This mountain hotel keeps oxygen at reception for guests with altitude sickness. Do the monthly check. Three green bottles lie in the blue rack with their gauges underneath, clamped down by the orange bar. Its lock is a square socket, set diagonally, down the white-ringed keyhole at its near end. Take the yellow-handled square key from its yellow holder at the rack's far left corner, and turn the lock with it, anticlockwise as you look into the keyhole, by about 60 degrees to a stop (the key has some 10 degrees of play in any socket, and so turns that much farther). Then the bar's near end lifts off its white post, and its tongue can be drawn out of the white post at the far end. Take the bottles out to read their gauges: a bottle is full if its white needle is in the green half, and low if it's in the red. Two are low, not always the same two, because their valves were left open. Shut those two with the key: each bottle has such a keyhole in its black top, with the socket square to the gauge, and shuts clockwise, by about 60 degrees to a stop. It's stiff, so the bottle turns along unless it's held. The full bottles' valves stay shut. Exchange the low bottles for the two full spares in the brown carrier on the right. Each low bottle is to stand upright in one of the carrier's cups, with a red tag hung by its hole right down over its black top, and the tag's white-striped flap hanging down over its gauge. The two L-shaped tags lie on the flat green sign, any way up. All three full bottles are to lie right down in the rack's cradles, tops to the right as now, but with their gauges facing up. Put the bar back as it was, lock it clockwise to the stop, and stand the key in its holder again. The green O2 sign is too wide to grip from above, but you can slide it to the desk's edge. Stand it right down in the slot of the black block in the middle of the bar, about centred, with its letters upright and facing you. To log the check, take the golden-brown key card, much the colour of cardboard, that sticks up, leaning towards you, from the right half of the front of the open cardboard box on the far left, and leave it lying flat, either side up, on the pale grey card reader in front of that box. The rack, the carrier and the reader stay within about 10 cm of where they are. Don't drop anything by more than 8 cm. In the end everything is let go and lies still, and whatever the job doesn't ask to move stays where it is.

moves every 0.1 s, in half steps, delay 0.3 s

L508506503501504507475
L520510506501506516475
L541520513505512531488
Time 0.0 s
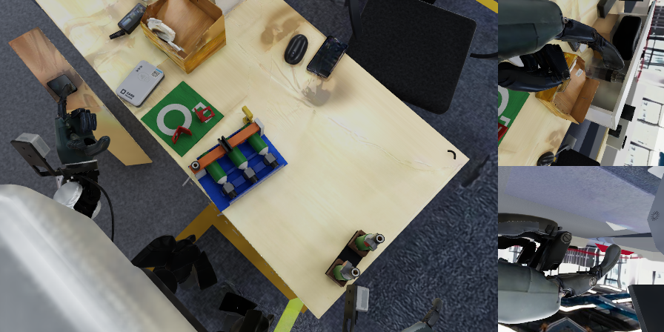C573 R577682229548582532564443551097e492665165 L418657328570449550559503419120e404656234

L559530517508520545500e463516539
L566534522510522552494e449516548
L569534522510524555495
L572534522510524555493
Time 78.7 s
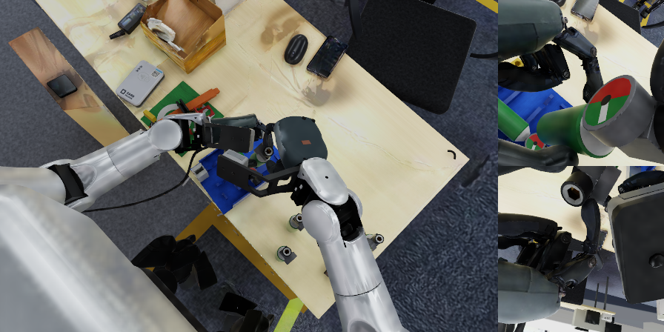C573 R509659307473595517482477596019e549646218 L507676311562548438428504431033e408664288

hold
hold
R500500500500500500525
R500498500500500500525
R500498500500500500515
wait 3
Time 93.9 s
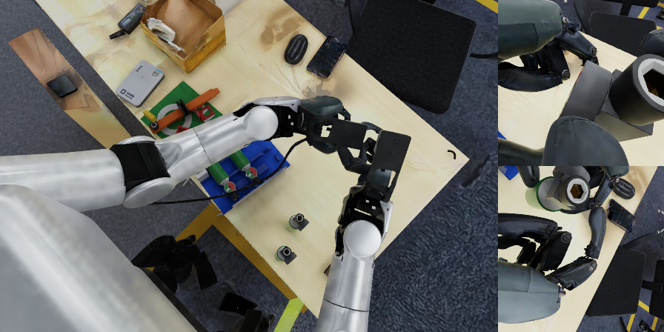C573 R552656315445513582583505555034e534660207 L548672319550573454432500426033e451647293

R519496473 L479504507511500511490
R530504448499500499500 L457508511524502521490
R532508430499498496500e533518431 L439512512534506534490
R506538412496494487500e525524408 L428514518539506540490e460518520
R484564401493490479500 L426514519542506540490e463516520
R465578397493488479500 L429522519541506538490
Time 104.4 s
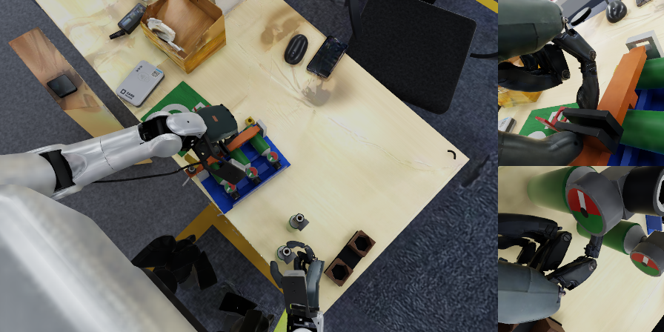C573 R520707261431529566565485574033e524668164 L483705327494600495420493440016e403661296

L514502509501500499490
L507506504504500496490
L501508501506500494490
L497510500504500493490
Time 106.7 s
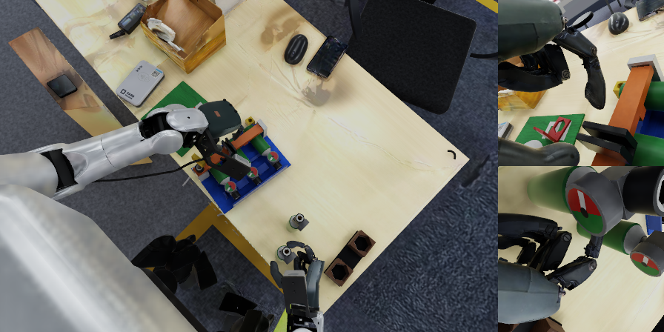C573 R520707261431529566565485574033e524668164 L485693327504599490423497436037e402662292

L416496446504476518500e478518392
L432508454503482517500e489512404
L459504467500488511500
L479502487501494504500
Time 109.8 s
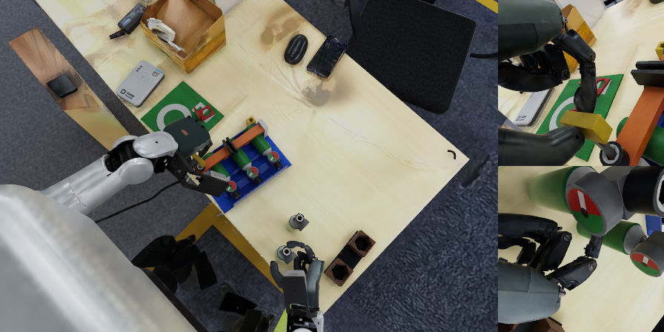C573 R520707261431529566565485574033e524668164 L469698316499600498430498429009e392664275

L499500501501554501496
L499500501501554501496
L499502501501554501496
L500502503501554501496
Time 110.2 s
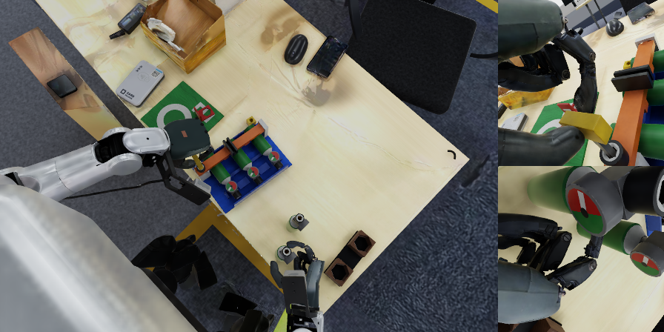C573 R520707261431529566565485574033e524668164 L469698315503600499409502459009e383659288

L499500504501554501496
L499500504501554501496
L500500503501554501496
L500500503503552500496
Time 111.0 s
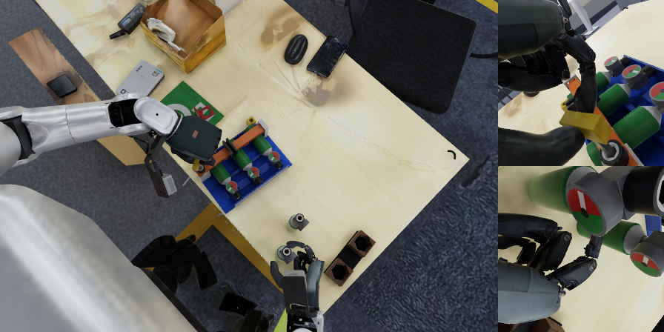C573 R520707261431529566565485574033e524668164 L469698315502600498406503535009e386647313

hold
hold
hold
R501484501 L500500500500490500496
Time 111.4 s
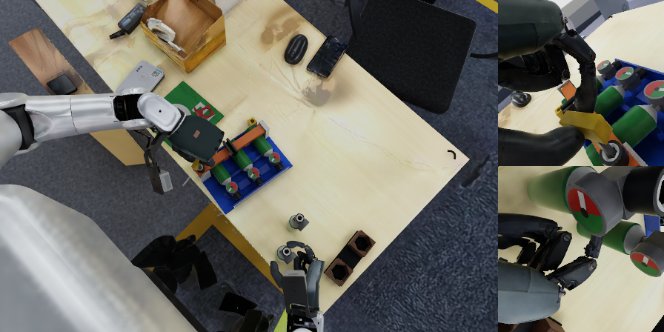C573 R520707261431529566565485574033e524668163 L469698315502600498407503538009e387645316

R503466500 L500498500501482501496
R528436506503506489490 L499490499501476501496
R555414510506512477490 L499482499500472500496e480492500
R571402515509514472490 L500470500499480499496e483484508
R573404515509516469490 L497460500500492500496
R576400518512516469490 L517438494499486496496
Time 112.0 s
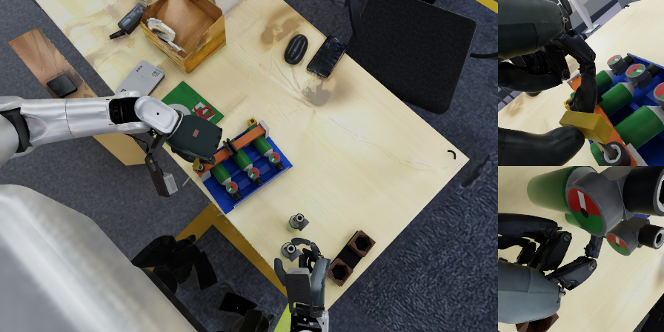C573 R526694263437533570567478571033e527667160 L469696315502600499402502521009e385645315

R573400520510514470490 L533420488496480490496
R555418527507512473490 L557410469492468480496
R535436536504510476490 L575408460487454476496
R498472549499504484490 L581408451485452473496
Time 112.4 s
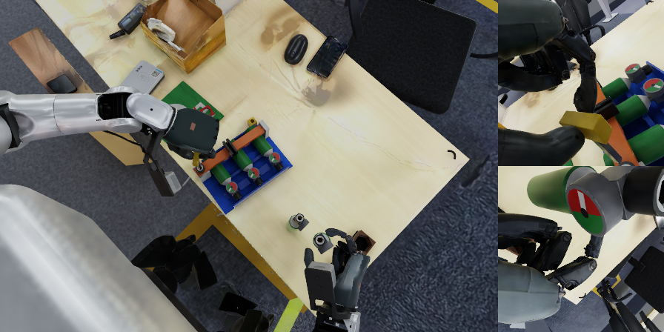C573 R540675266453541578568460562033e533666159 L471684314504600497401504510009e384646313

R468496562494498491490 L582406452483452472496
R442524572489496497490 L582404452483450472496
R426538579487494498490 L584402451483450472496
R420542579487492501490 L577420455486458474496e620536374
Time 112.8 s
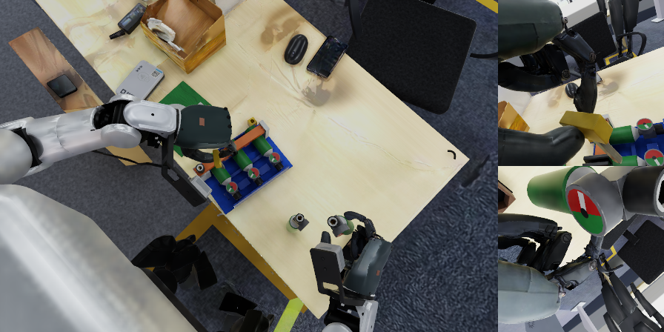C573 R541670275461548579564453561033e535667167 L487666306523597493406520473009e396656301

R425538577489492503490 L570438459489466477496e603516379
R443526559493496501490 L545480472490480487496
R463512539496498501490 L527516485493496496496
R483502520 L509520497
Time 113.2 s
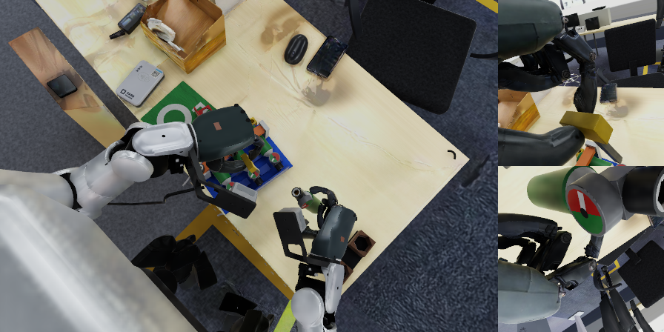C573 R526680290457557571560460569033e530668180 L503650298541591496424532443009e414665283

R494498508 L500508500e500500486
Le503500486
hold
hold
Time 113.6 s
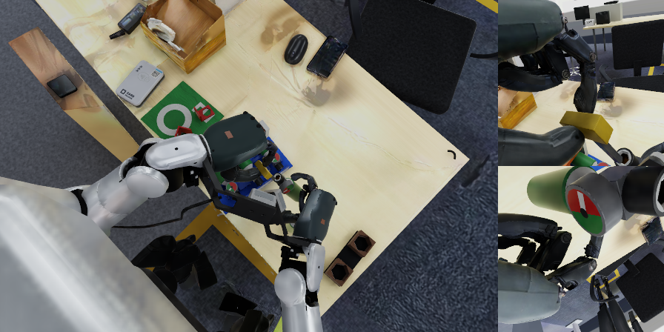C573 R521682295456558569560461570033e526668186 L506652296543590495426532441009e419665276

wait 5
L506500503
L510500507501498501496
L510506507
L510512504e509500480
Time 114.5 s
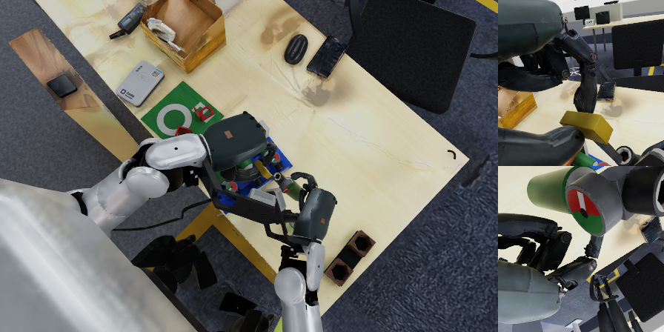C573 R521682295456558569560461570033e526668187 L506652296543590494426531440009e419665274

L508516500e504500476
L507518496
L507518499
L509518497
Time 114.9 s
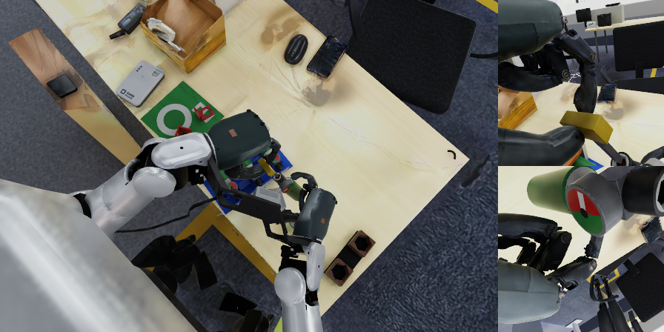C573 R521682295456558569560461570033e526668187 L508654297543590495426532440009e421665273

L504512499
L501506499
hold
hold
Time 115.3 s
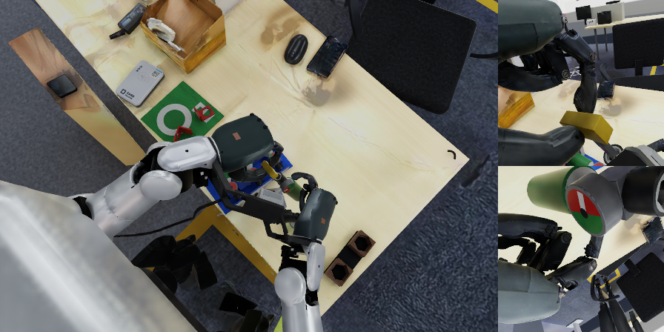C573 R521682295457558569560461570033e526668187 L509656297543590495427531440009e420665272

L501502499506510500496
L501502499507518499496
L501502501514530497496
L501500501520542497496
L501500501524546499496
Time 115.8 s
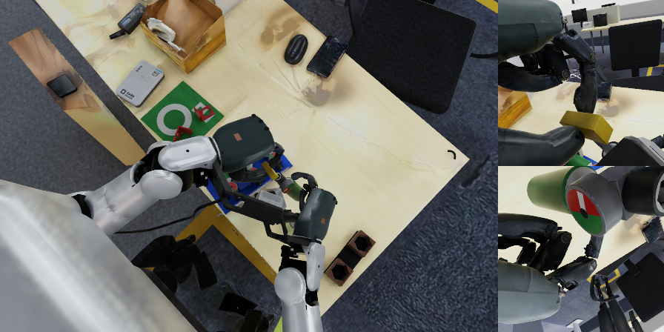C573 R521682295457558569560461570033e526668187 L509657297543590495423533445009e419665277

L501500501524548499496
L501500501523548497496
L500500503523546497496
L500500503524546499496
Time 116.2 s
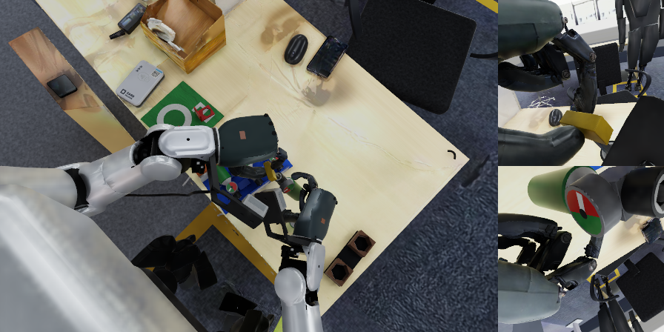C573 R521682295457558569560461570033e526668187 L510657297543590495411541479009e414662292

L500500503524546499496
L501500501524546499496
L501500501524548499496
L501500501523546497496
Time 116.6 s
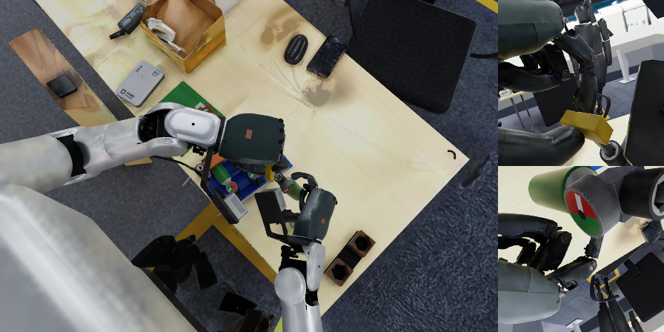C573 R521682295457558569560461570033e526668187 L510657297543590494412543517009e413655307

L501500501523546497496
L501500501518534499496e515452547
L501498501511522500496e510456541
L500500503506510500496
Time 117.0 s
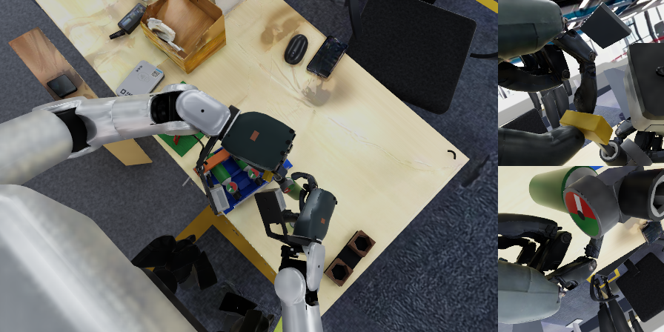C573 R521682295457558569560461570033e526668187 L510657297543590494425539553009e416647318

hold
hold
hold
L500498500497492500496
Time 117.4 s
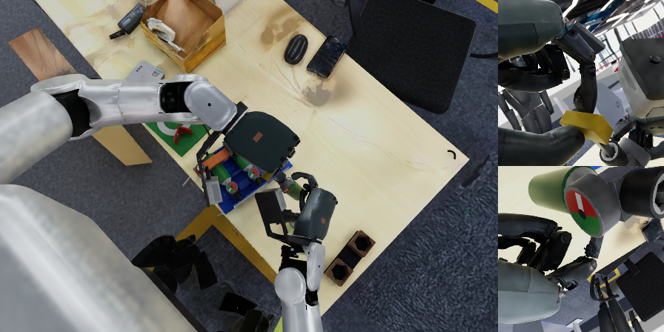C573 R521682295457558569560461570033e526668187 L510657297543590495430537562009e417642323

L500496500494484500496
L496490501490478501496
L494482503489476500496e480498506
L489470503493484499496e482488513
L483462503497492500496
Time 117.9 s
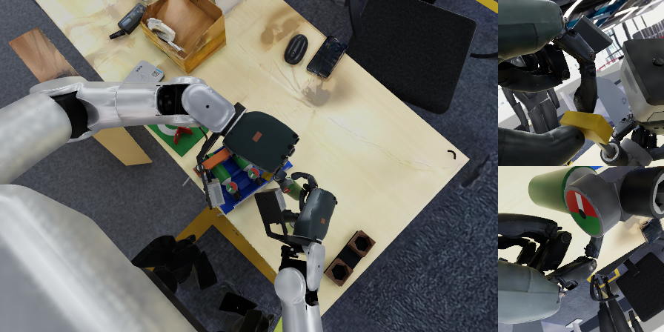C573 R521681295456557569560461570033e526668187 L510656297542591495424538553009e416642322

R514500494500504506490 L472452514
R527498487500508514490 L462444524
R557498472501518527490 L466456531
R579500458501526538490 L473470530
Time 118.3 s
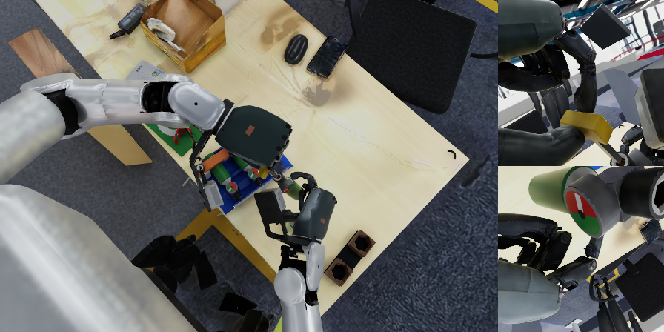C573 R522681295456557570561462569033e526668186 L506649298542591494420540545009e412641324

R588512450503526531490e510502453 L484486518
R587522445505524523490e512500455 L494494506
R594530441504526516490
R591536441504526513490
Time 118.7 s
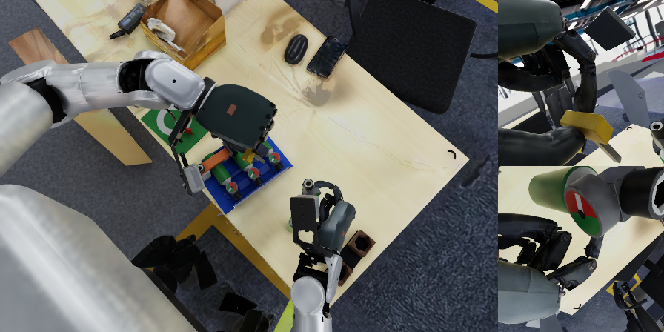C573 R536681288456544578578477558033e527669180 L500643303542590495420540544009e407638327

R591540441504524510490
R592540440506524509490 Le496490507
R581542445506522509490 Le497488508
R570546454503520509490
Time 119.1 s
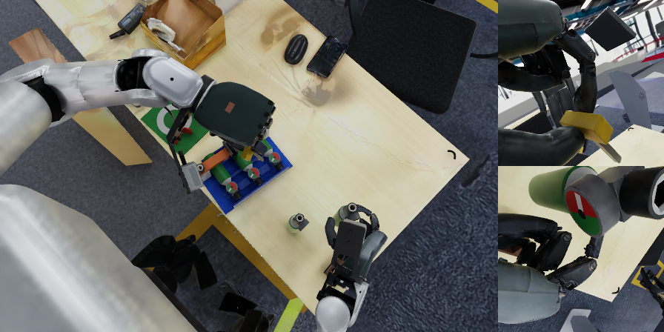C573 R556686277467536587590483541033e528669174 L500643303543590495420540545009e406637327

R537542475501512504490
R511538492
R500520500
hold
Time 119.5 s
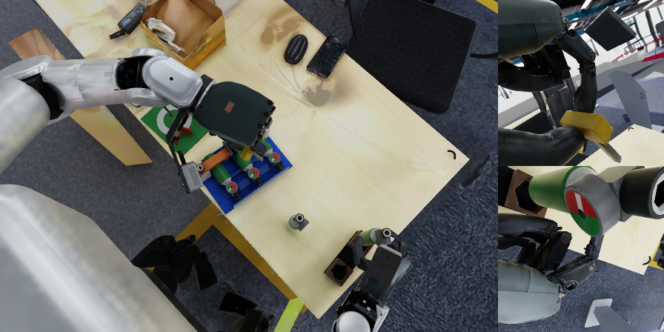C573 R570695268478532592595487528033e529669171 L500643303543590495420540545009e406636328

hold
hold
hold
hold
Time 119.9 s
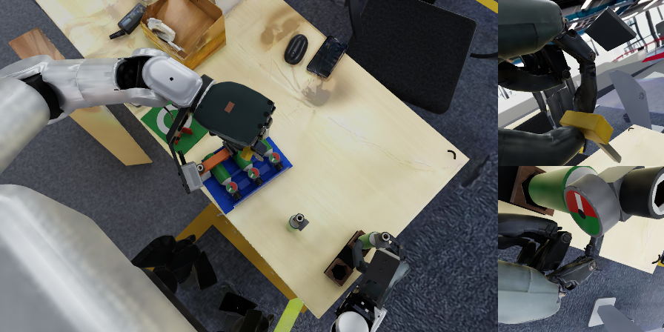C573 R570698268478532592595487528033e529669173 L500643303543590495420540545009e406636328

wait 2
R500506500497500500490
R500514500
R500520500
R499520501
R499524501
R500528500
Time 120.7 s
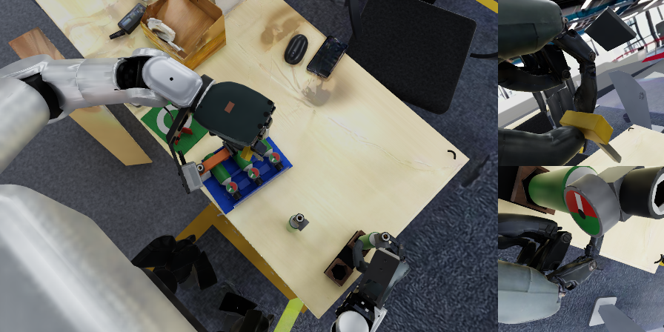C573 R570700268478533592595487527033e529669173 L500643303543590495420540545009e406636328

R500522500
R499516501
R499508501500500500529
R501502501500500500529
